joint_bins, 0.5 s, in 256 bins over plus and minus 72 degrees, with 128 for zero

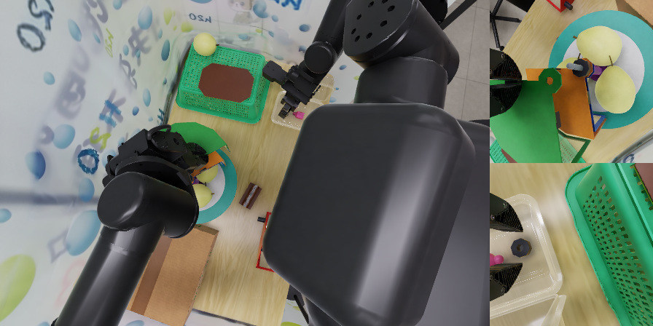R joints -37 -83 114 -120 -115 -10 -36, 89 -359 45, 3 -1 -100, -39 -92 0, 39. L joints -88 24 -93 -123 -159 -49 65, 291 -68 345, -20 -24 -95, 70 -71 4, 4. Camera 156 19 973, 4 -15 -99, -97 -25 0

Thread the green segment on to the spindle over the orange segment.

128 128 128 128 128 128 128 97 126 137 124 123 129 133 126 0
